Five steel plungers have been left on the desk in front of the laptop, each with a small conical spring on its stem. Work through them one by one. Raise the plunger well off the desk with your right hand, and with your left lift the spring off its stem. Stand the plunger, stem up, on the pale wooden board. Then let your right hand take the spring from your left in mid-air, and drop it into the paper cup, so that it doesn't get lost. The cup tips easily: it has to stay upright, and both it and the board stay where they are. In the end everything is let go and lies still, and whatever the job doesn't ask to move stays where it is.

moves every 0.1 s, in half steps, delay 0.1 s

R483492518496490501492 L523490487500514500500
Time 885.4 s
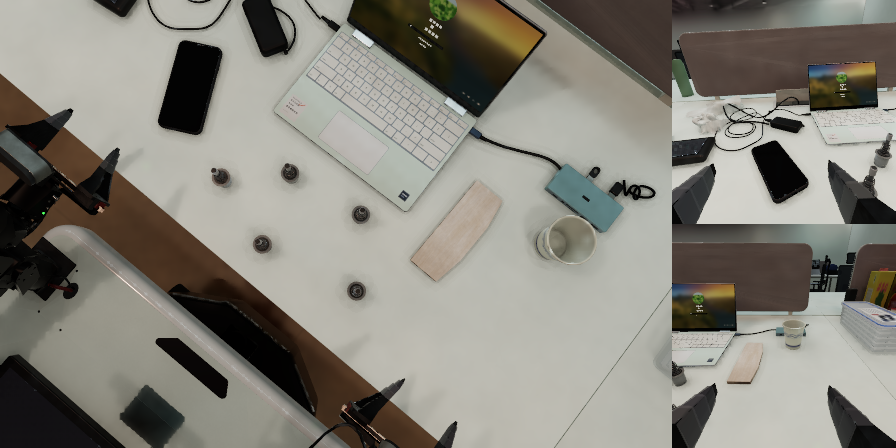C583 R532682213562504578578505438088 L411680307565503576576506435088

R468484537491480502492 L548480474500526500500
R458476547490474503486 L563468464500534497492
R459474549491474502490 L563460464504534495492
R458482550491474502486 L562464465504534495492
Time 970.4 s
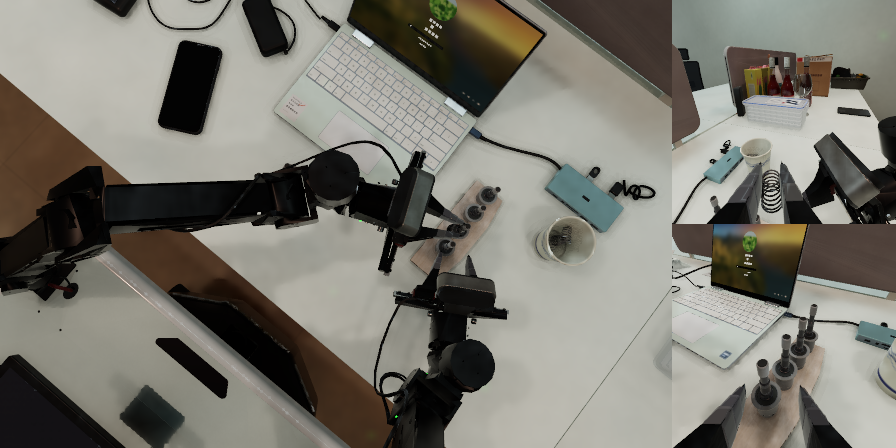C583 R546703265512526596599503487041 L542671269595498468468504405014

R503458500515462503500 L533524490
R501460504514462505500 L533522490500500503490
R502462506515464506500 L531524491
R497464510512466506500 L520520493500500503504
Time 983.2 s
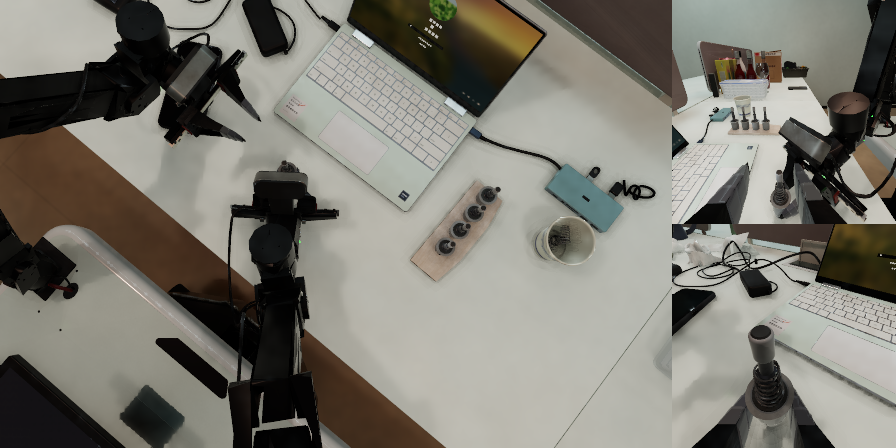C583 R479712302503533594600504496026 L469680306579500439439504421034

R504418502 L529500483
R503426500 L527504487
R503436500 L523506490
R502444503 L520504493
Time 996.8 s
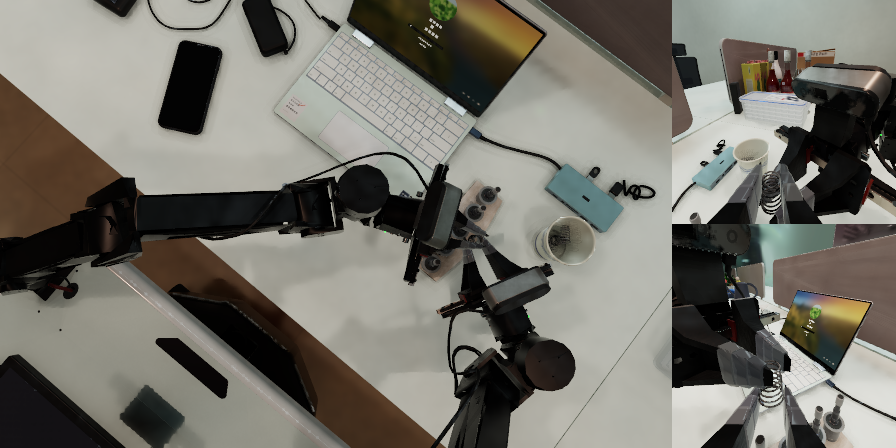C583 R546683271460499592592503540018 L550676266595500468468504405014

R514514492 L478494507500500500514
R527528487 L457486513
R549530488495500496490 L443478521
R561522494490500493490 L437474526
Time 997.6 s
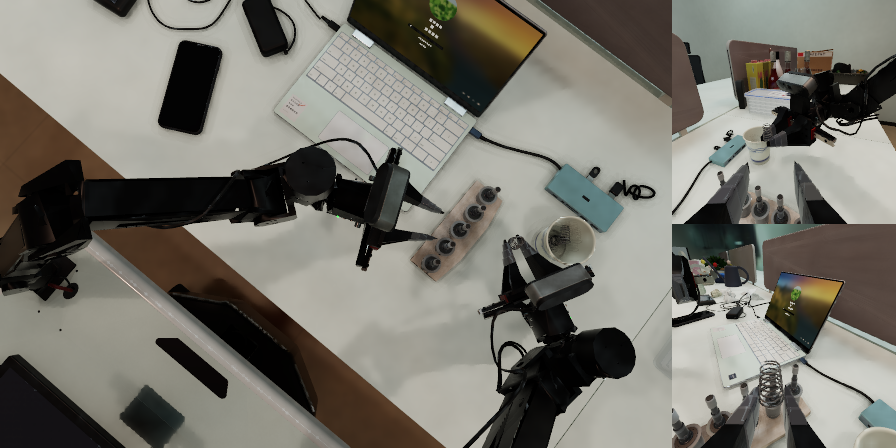C583 R562688271462508592592503538018 L533673271595501469469503405034

R562526498484496495490 L433488524
R560524497484496495490 L431490522
R559522498484496495490 L459492512
R558522496484498495490 L485494504
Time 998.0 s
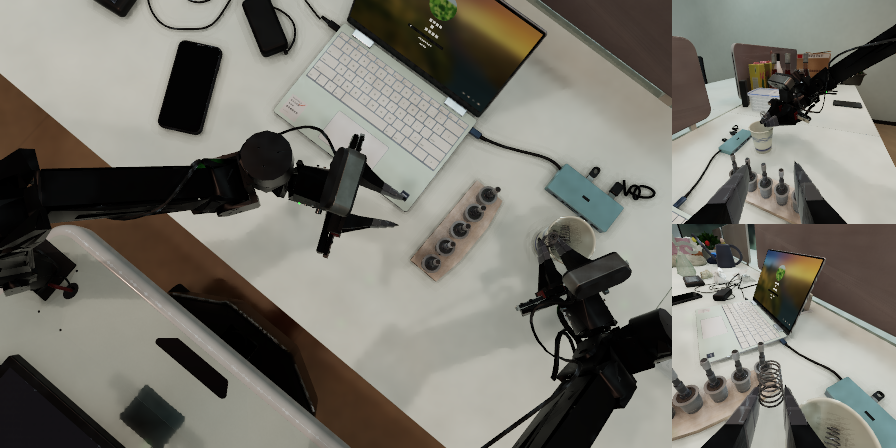C583 R578693272462521590592502538018 L519671276595500469469503405034

R546520495486498498490
R538516494489498499490
R525510496
R515508496
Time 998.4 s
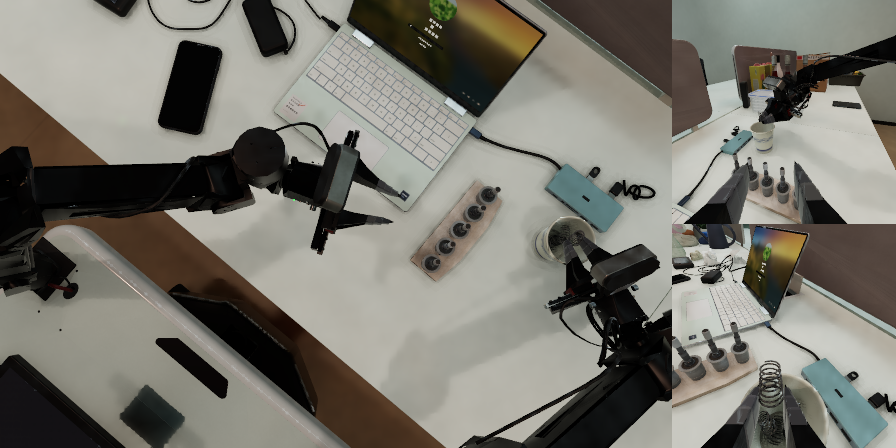C583 R588696272463529588592503538018 L518671276595500469469504405034

R506502498
hold
R498496497503498500530
R498496497503498500530
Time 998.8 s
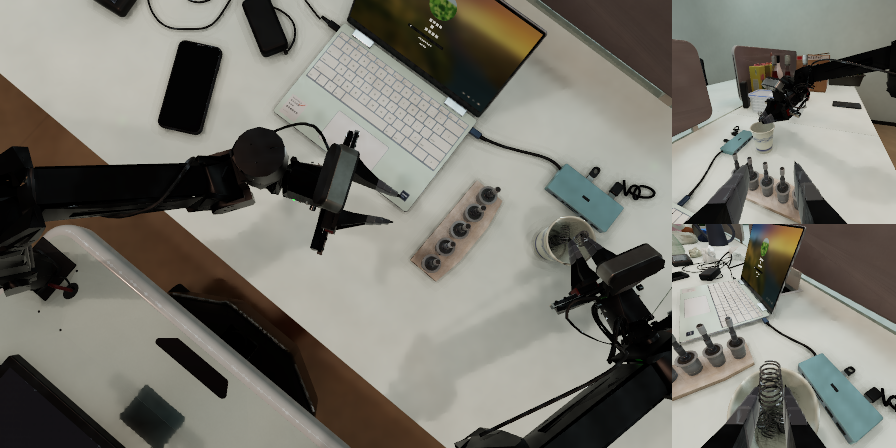C583 R590697271462530588592503539021 L518671276595500469469504405034

R497496500502500503522
R497494500
R505472481
R512448463
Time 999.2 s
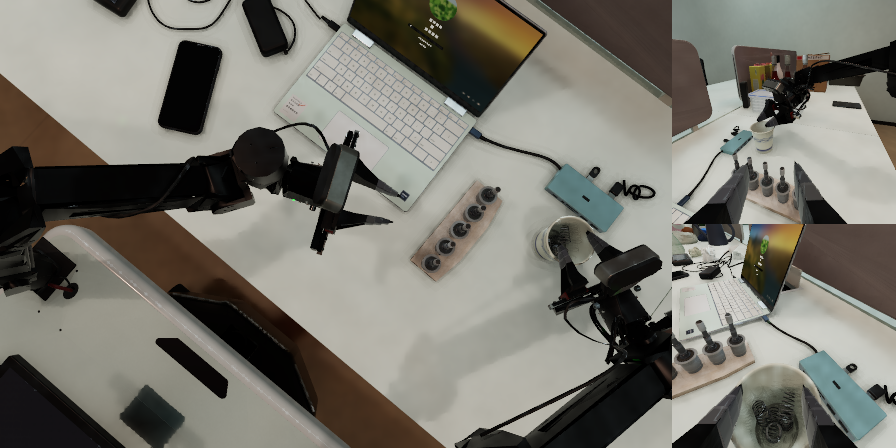C583 R590697271462530587592504538046 L518671276595500469469504405034

R510460464
R506482468
R503486475
R502480476
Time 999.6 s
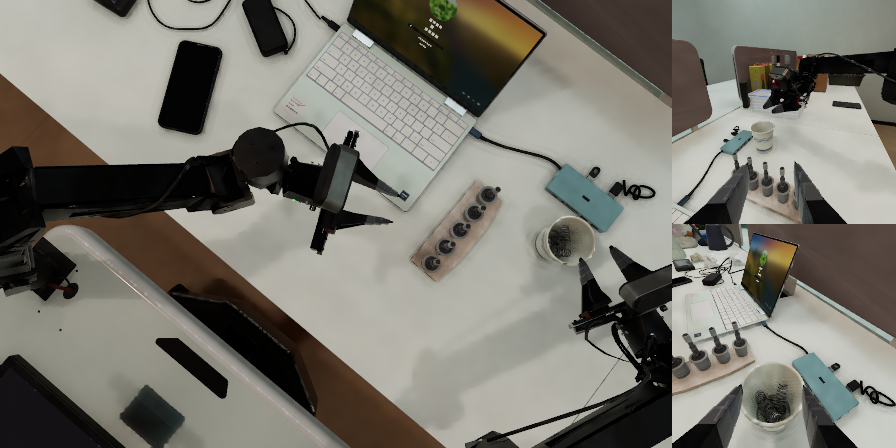C583 R593689265463529588593502538046 L518671276595500469469504405034

R501482479501502502500
R502494486
R498500497
R496500501
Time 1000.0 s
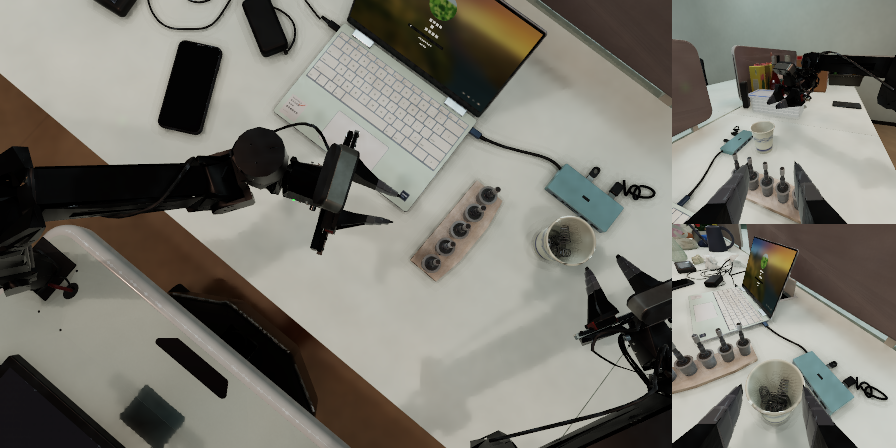C583 R594687261464529589593503537046 L518671276595500469469504405034

R497494502
R497490502
R497490502
R497494502
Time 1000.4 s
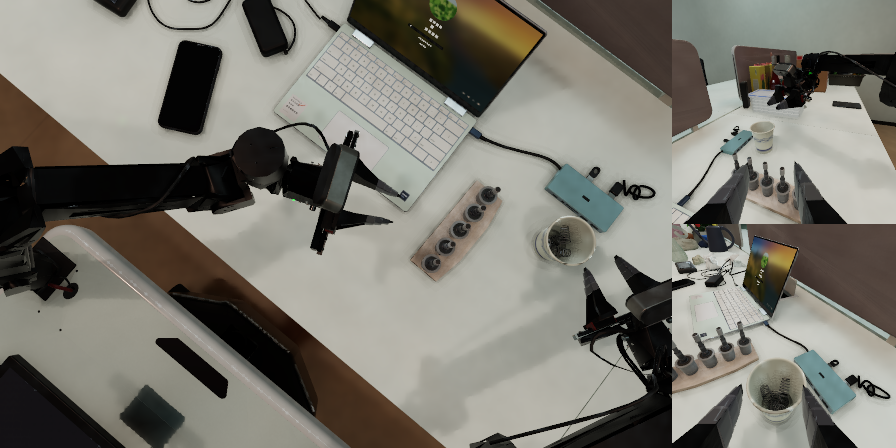C583 R594687261464529589593503537046 L518671276595500469469504405034

hold
hold
hold
hold
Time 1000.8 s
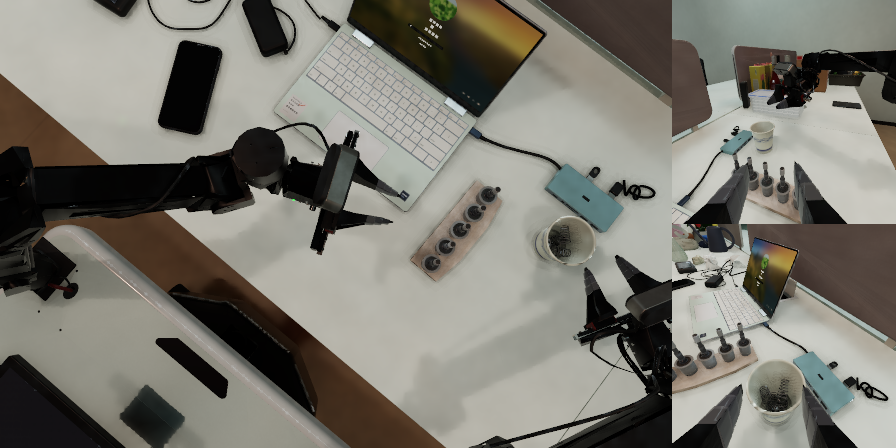C583 R594687261464529589593502537046 L518671276595500469469504405034

hold
hold
hold
hold
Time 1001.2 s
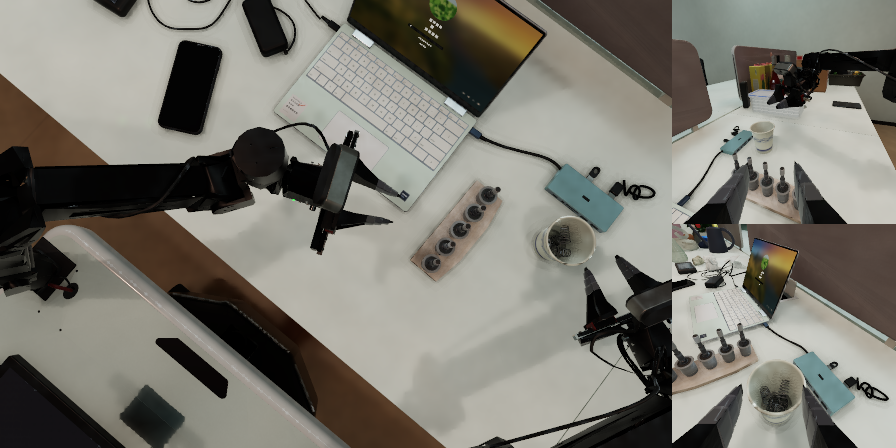C583 R594686261464529589593502537046 L518671276595500469469504405034

hold
hold
hold
hold
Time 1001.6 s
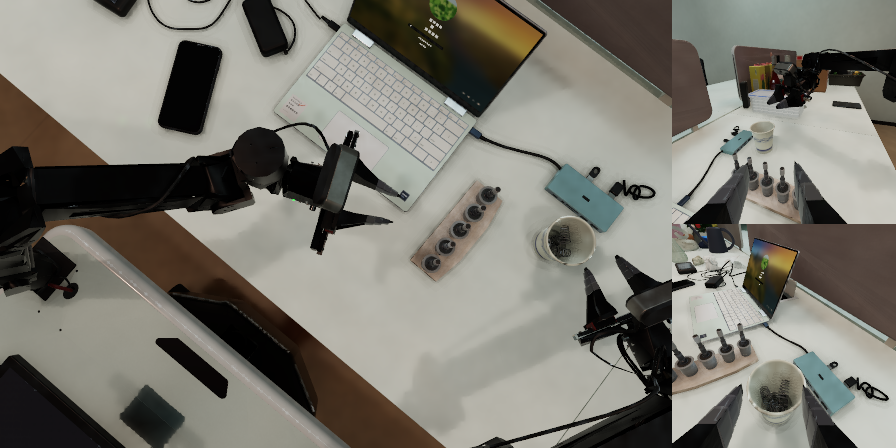C583 R594686261464529589593502537046 L518671276595500469469504405034

hold
hold
hold
hold
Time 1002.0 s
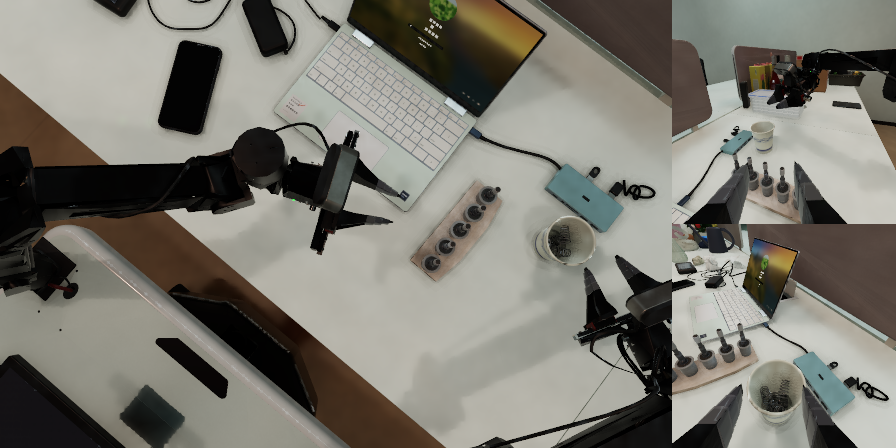C583 R594686261464529589593502537046 L518671276595500469469504405034

hold
hold
hold
hold
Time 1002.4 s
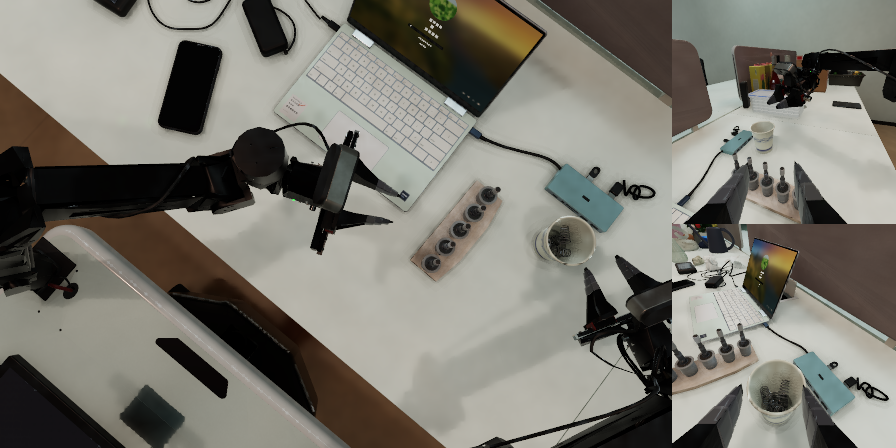C583 R594686261464529589593502537046 L518671276595500469469504405034

done
